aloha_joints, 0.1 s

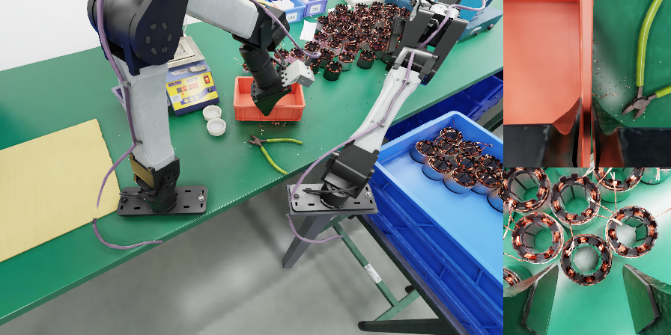R joints -37 155 141 -29 -25 -21, 562 -552 51, 78 -6 -62, -8 -100 0, 71. L joints -40 104 70 -40 21 50, 255 -60 56, -4 -44 -90, -100 5 2, 8. Camera -253 17 544, 54 -4 -84, -4 -100 2
[-0.697, 1.815, 1.219, -0.701, 0.372, 0.868, 0.09, -0.654, 2.706, 2.467, -0.511, -0.440, -0.370, 0.81]

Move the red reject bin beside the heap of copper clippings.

[-0.693, 1.818, 1.181, -0.654, 0.370, 0.873, 0.00, -0.644, 2.730, 2.475, -0.512, -0.429, -0.382, 0.81]
